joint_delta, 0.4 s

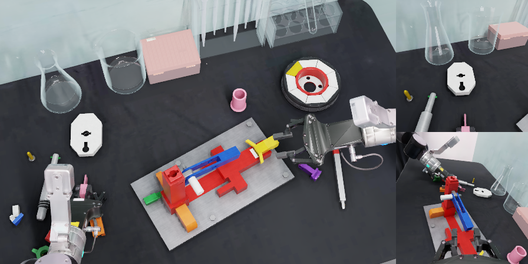R joints 72 53 -106 -64 72 -37 58, 472 -156 157, 14 96 -25, 98 -10 17, 26. L joints -31 50 64 -91 -68 9 24, 520 217 19, 80 -19 -57, -22 -98 1, 13. Camera 93 86 1089, 42 -10 -90, -23 -97 0

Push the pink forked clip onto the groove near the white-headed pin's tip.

R500500500500500500500499 L491524488453478528519487
